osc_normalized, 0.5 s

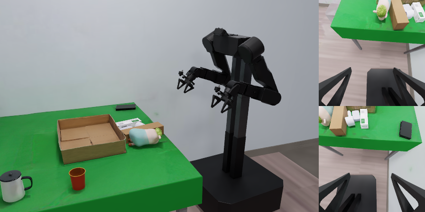R 352 -222 187, 65 -1 -76, -1 -100 1, 99. L 351 220 188, 65 0 -76, 0 -100 0, 99. Base. Camera 1402 1607 827, -40 -85 -34, -90 43 0

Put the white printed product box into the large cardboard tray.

[0.000, 0.000, 0.000, 0.000, 0.000, 0.000, -0.98, 0.000, 0.000, 0.000, 0.000, 0.000, 0.000, -0.98, 0.152, -0.021, 0.010]
